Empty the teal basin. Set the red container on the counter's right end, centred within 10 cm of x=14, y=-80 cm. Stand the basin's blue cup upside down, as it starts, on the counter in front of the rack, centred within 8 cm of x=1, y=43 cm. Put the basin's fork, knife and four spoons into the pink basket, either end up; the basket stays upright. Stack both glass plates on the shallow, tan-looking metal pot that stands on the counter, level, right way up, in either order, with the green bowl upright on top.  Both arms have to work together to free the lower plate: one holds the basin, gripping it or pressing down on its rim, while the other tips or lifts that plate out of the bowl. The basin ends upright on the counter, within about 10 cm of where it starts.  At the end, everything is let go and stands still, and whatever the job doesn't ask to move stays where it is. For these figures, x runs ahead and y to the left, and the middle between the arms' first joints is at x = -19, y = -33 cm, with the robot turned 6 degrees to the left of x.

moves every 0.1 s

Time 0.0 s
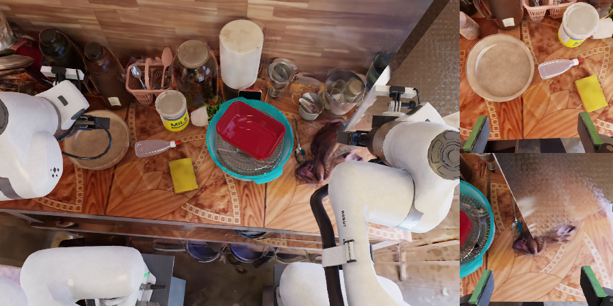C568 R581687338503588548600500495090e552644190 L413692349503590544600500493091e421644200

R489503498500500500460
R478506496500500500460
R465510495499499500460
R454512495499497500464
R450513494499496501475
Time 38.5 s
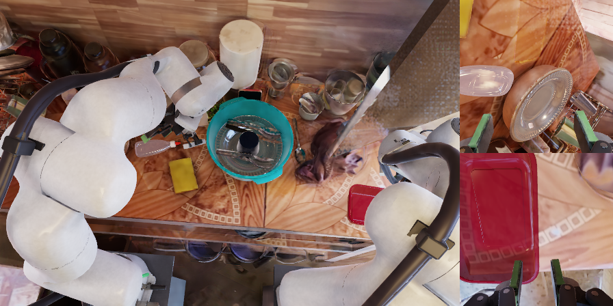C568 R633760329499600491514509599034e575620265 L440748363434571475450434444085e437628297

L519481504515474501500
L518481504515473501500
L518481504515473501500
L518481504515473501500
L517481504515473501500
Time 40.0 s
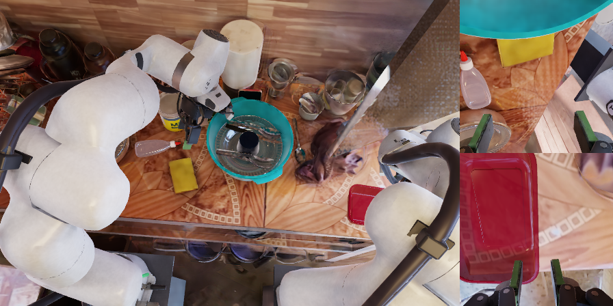C568 R633760329499600491514509599034e575620265 L465740358470587460525467409085e435625291

L519483499517473499500
L522484500517473500500
L526487502517473500500
L530490504517473499500
L534494506517473499500
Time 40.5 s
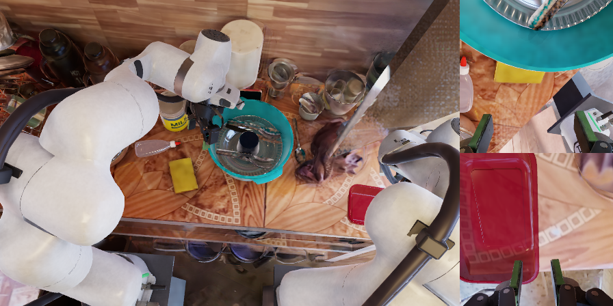C568 R633760329499600491514509599034e575620265 L479738357484593467556481419085e435623286

L537497508517473499500
L539498509517473499500
L540499510516473499500
L541499511516473499500
L541500513516472498500
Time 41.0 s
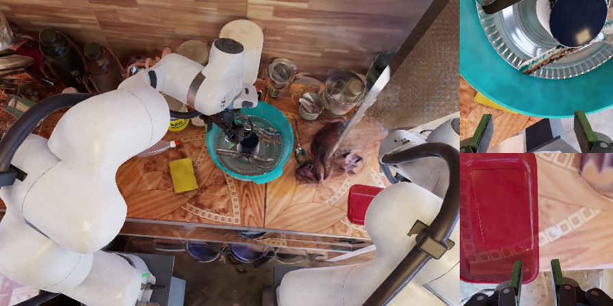C568 R633760329499600491514509599034e575620265 L495740358493598479579493439085e437623285

L541501514515473498500
L537501514514475498500
L529499513512480499500
L524498514511483499500
L519497515510486500500
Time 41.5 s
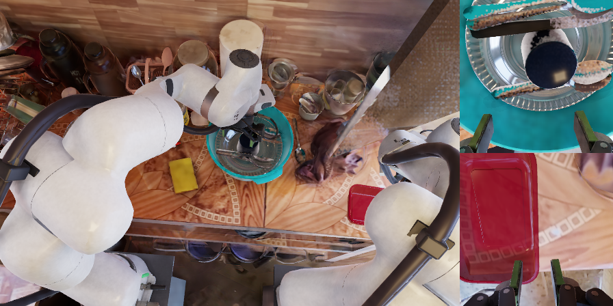C568 R633760329499600491514509599034e575620265 L508743359499599488592496460085e439624286

L516495516510488500500
L513494516509490501500
L511493517509492501500
L508492517508494501500
L508492517508495500500
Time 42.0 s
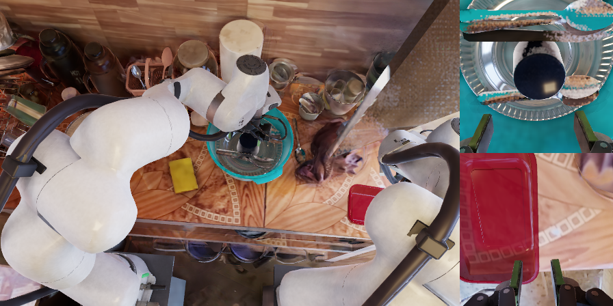C568 R633760329499600491514509599034e575620265 L513745360500600492596497471085e441625286

L508492517508495500500
L509492517508494500500
L509491517508494501500
L507491516508496501500
L505490516507498501500
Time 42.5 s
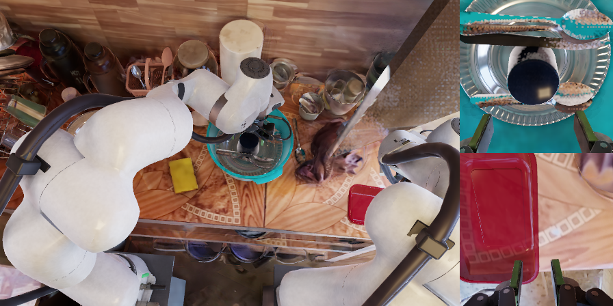C568 R633760329499600491514509599034e575620265 L516745360501600494597498476085e442625287

L503490516507499501500
L502489517506499501500
L502489517506499500500
L502489516506499500500
L501491513505499500500
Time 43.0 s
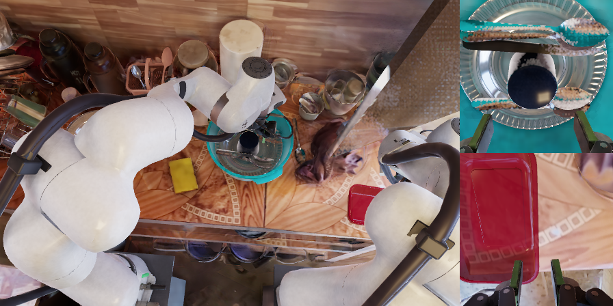C568 R633760329499600491514509599034e575620265 L517744362501600497597499477085e442625287

L499494509503499501500
L498497505
L498498502
hold
L499500498
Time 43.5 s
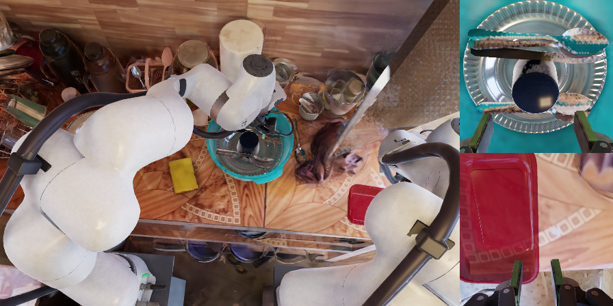C568 R633760329499600491514509599034e575620265 L516743365500600500597500478085e442625287

L499500498
L499500498
L499500498
L499500498
L498500499
L498500499
L498500499
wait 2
